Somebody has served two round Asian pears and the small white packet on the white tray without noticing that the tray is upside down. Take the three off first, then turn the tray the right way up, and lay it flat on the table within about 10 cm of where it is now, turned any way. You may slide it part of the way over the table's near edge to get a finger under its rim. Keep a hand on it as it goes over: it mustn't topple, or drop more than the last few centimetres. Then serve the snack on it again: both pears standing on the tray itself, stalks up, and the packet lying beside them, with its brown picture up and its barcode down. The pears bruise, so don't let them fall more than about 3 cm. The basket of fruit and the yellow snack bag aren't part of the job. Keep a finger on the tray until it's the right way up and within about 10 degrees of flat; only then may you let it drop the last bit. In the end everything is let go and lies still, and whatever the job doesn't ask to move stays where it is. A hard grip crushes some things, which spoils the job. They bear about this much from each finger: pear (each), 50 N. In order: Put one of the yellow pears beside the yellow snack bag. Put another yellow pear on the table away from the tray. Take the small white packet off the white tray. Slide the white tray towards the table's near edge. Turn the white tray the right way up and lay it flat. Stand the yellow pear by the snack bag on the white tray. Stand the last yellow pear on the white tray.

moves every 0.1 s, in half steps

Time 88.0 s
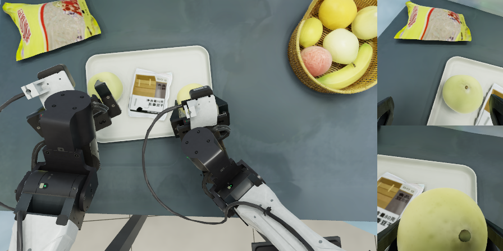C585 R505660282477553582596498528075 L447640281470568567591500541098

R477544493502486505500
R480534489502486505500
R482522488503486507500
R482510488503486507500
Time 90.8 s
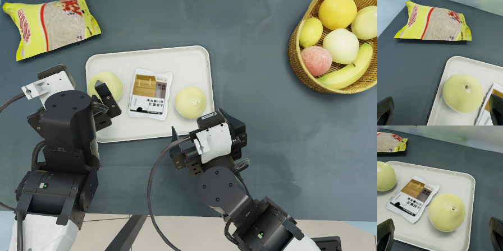C585 R507641267467549581593501537097 L447640281470568567591500541098

R517494499496508495500
R515494500496508495500
R514500498497506497500
R510506498496504495500
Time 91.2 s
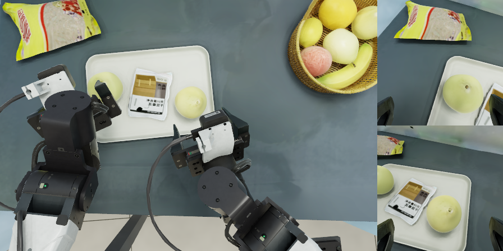C585 R508639268470549581594501534097 L447640281470568567591500541098

R507510497
R504508498
hold
hold
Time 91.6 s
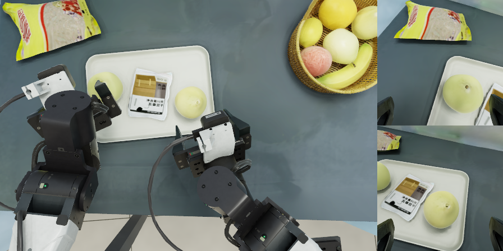C585 R509641267471551581594500534097 L447640281470568567591500541098

hold
hold
hold
hold
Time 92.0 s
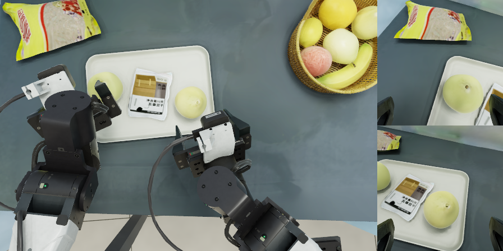C585 R509641267471551581594500534097 L447640281470568567591500541098

hold
hold
hold
hold
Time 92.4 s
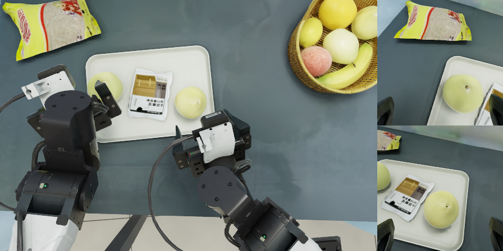C585 R509641267471551581594500534097 L447640281470568567591500541098

hold
hold
hold
hold
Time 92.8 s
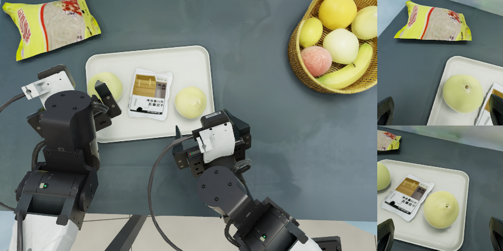C585 R509641267471551581594500534097 L447640281470568567591500541098

done
